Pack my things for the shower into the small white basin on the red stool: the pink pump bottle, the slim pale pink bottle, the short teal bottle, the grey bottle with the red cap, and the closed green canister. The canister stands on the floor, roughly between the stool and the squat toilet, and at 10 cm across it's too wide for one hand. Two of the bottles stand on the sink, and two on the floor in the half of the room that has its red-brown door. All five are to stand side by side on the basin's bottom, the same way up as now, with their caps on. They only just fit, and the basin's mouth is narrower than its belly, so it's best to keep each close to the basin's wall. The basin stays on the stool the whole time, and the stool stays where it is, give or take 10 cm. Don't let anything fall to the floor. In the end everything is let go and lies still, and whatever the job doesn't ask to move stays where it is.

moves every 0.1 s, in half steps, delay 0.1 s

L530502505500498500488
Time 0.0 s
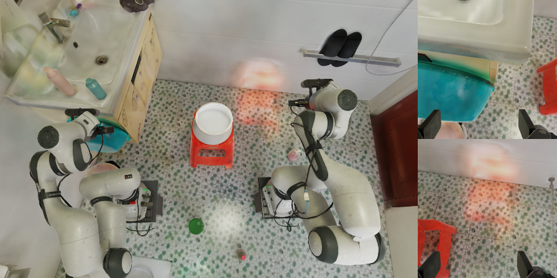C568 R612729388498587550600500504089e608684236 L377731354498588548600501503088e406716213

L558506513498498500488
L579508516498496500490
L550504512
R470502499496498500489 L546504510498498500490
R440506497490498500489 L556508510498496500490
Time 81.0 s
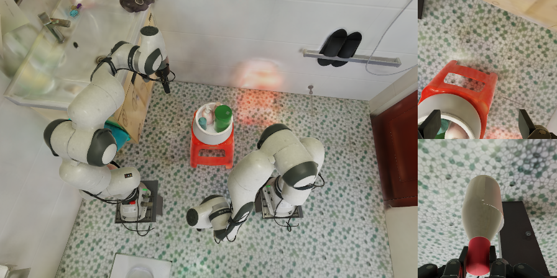C568 R527808260548588501499500600027e566664302 L445740420500600499474501597089e402657309

R487466523498494500490
R483462533498494500490
R474446553500494498490
R483462531
R487468525498494498490
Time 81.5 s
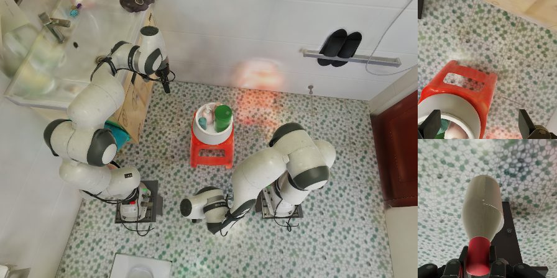C568 R521799269548587504494499600027e574660300 L445740420500600499474501597089e402657309

R482464537498492500490
R474446553498492500490
R481462533
R485468527498496498490
R482464535498492498490
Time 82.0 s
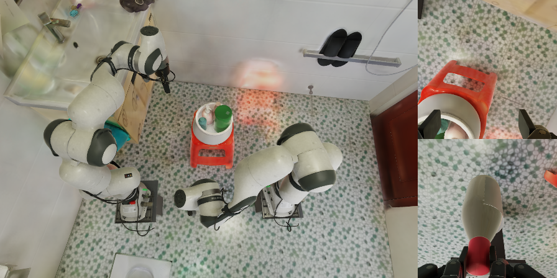C568 R517791278548588506489500599027e578659299 L445740420500600499474501597089e402657309

R472446551500492498490
R483462533
R487468531498494498490
R484466539498490500490
R473448557500492500490
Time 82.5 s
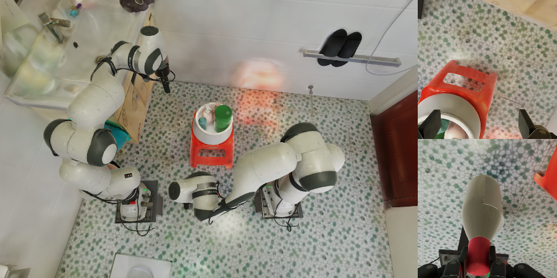C568 R511781289547588509483500599027e580658299 L445740420500600499474501597089e402657309

R482464535
R489470532498494498490
R486468541498492498490
R477454559498492498490
R484466539498494498490
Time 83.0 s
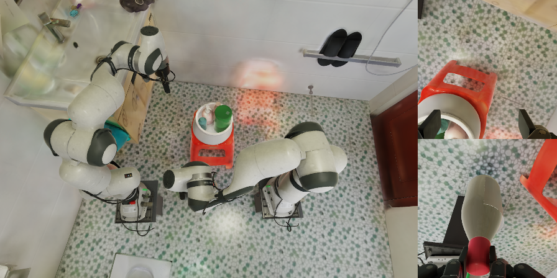C568 R506771301547588511478499597027e581658299 L445740420500600499474501597089e402657309

R488474536498494498490
R488472544500492500490
R481458561500490500490
R490470542498494498490
R494476538498494498490
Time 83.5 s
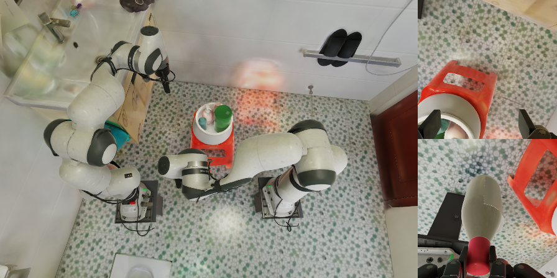C568 R503764313546588514472499596027e581658301 L445740420500600499474501597089e402657309

R490476550498492498490
R485464567498490500490
R492474542498494498490
R494480540500494498490
R494480550500492498490
